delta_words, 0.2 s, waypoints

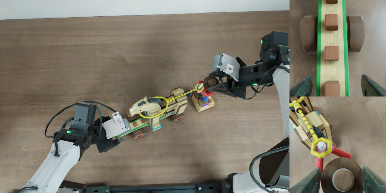R 213 680 303, -69 70 15, 21 0 98, 44. L -92 841 178, 54 81 22, 39 -1 -92, 53. Camera 896, 0 94 35, 100 0 0

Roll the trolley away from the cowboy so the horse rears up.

R close 1 L left 2 down 1 away 2 tipleft 1 open 1
